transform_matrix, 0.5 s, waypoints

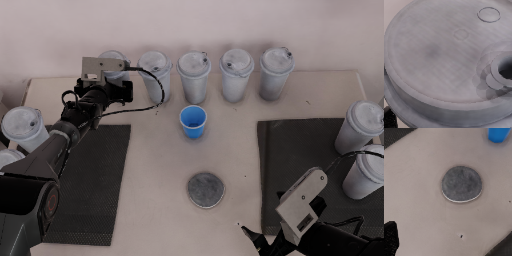R 197 -132 203, 56 51 -65, 67 -74 0, 93. L 595 218 92, 80 -8 -60, -11 -99 0, 93. Camera -2 -14 848, 52 2 -86, -1 -100 -3
right matrix: 0.485 0.668 0.564 0.197 0.433 -0.744 0.509 -0.132 0.760 -0.002 -0.650 0.203; gripper: 0.093
left matrix: 0.593 -0.108 0.798 0.595 -0.068 -0.994 -0.085 0.218 0.802 -0.004 -0.597 0.092; gripper: 0.093

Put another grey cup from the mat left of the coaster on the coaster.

right matrix: 0.484 0.669 0.564 0.197 0.434 -0.743 0.509 -0.132 0.760 -0.001 -0.650 0.204; gripper: 0.094
left matrix: 0.539 0.121 0.834 0.406 0.065 -0.993 0.103 0.255 0.840 -0.001 -0.543 0.128; gripper: 0.094
